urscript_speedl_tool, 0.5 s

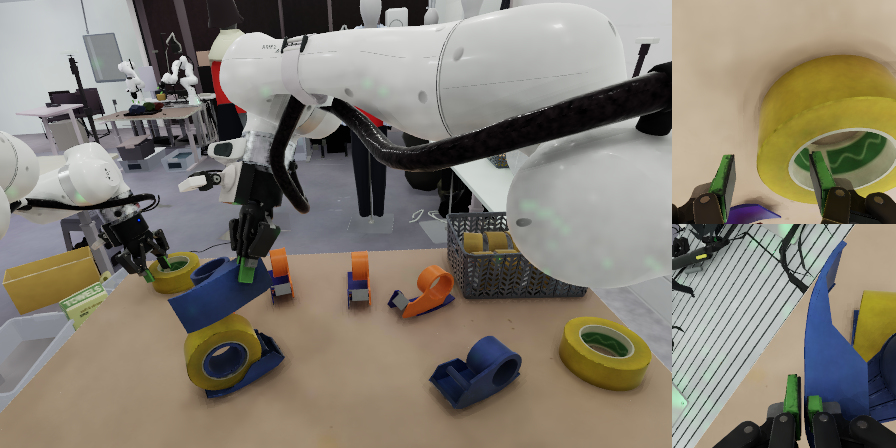R -168 324 489, -23 84 -50, -65 25 72, 4. L -494 512 795, 29 95 -8, 26 1 97, 52. Camera 569, -3 45 89, 100 7 0

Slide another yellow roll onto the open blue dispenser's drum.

speedl(in_tool([0.000, 0.000, 0.000, 0.00, 0.00, 0.00]), a=5) # right
rq_move(255) # right
speedl(in_tool([0.000, 0.000, 0.015, 0.00, 0.01, 0.00]), a=5) # left
rq_move(255) # left
